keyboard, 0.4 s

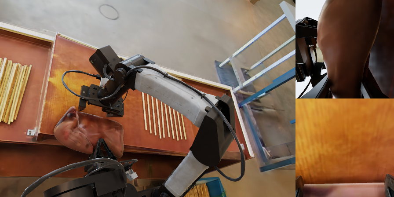R 141 632 354, -11 99 -2, 99 11 5, 92. L 172 637 243, -14 11 98, -12 98 -13, 32. Camera 728, 39 75 54, 88 -47 0

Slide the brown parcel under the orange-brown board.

R> d1 r25 w6 L> r9 s19 k1 e2 x14
